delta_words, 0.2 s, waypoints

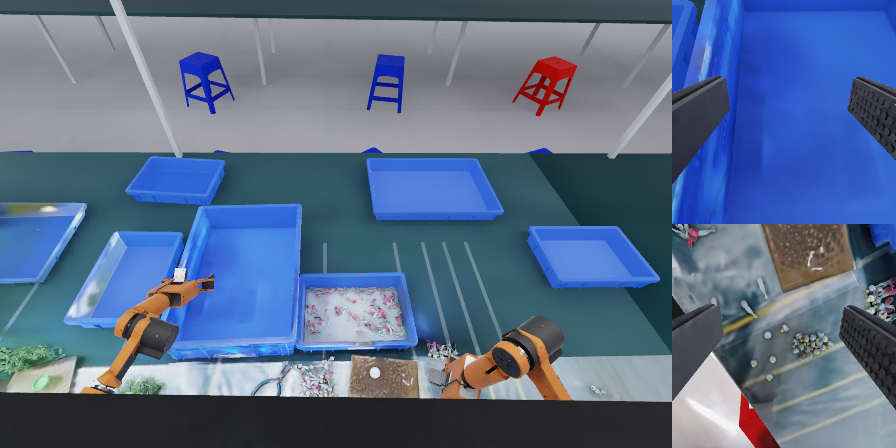R 246 803 200, -6 99 10, 42 -6 91, 73. L -384 805 510, 1 66 75, 100 -1 0, 73. Base. Camera 971, 1 74 67, 100 -2 0

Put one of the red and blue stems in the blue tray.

R left 21 down 8 near 39 tipnear 3 ccw 6 tipright 3 B500500500
